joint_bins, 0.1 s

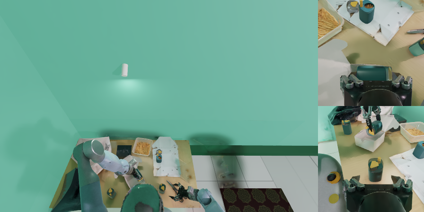R joints -90 37 25 111 14 -7 -42, 283 -166 115, 29 70 -65, 93 -38 0, 85. L joints 128 72 -47 -105 -116 2 -2, 408 105 111, 14 -31 -94, -79 -61 8, 86. Camera -43 -38 1427, 70 -2 -72, -1 -100 2

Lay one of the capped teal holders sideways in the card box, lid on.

128 128 128 128 128 128 128 212 129 128 125 126 132 131 121 114
